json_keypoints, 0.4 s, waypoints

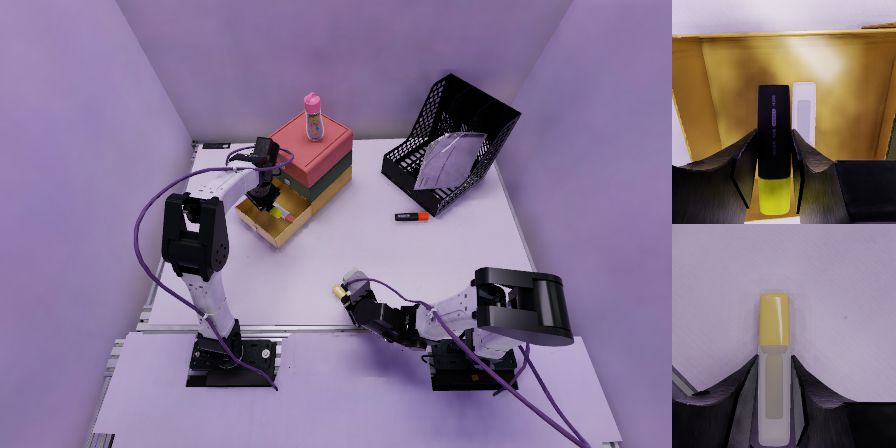R 137 5 19, 64 58 -50, 67 -75 -1, 25. L 425 257 81, 36 31 -88, 74 -67 6, 26. Camera -127 20 854, 52 2 -85, 0 -100 -2
{"right": {"points": [60.1, -65.1, 79.3, 122.0, 21.3, 19.3, 152.1, -12.3, 18.7]}, "left": {"points": [381.7, 219.4, 186.4, 441.8, 241.1, 82.2, 407.5, 272.3, 79.3]}}

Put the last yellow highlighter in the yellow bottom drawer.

{"right": {"points": [52.1, -76.6, 106.1, 119.9, -0.7, 41.7, 133.5, -15.4, 41.8]}, "left": {"points": [378.8, 224.3, 145.5, 437.2, 243.8, 38.0, 390.6, 284.6, 37.9]}}
